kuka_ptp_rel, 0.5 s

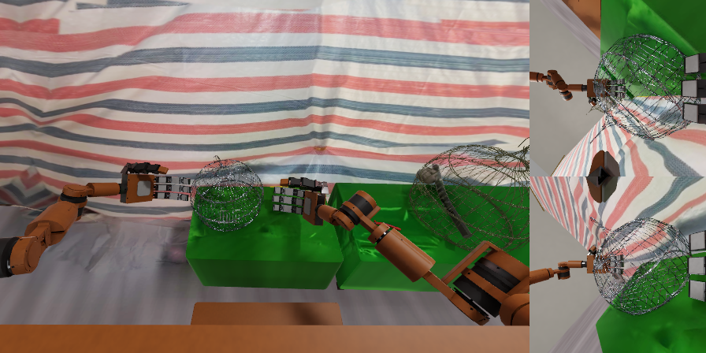R joints 138 -80 -141 -62 19 49 136, 632 -59 175, 2 93 36, 10 -36 93, 114, tips -129 -32 146, -226 -161 109, -202 -193 106, -174 -219 94. L joints -129 -62 -91 21 -75 -50 163, 693 406 176, -26 -90 34, -11 -33 -94, 115, tips -132 41 141, -207 171 112, -182 201 111, -153 225 99. Torso joints 392. Base. Camera 85 2 833, 69 1 -73, 0 -100 -1

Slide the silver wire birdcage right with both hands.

R: PTP_REL {A1 0.94, A2 -2.81, A3 -0.58, A4 2.52, A5 -1.81, A6 -0.19, A7 0.75}
R: GRIP(113.7)
L: PTP_REL {A1 3.61, A2 -0.23, A3 2.44, A4 7.96, A5 0.62, A6 0.52, A7 -6.71}
L: GRIP(114.2)
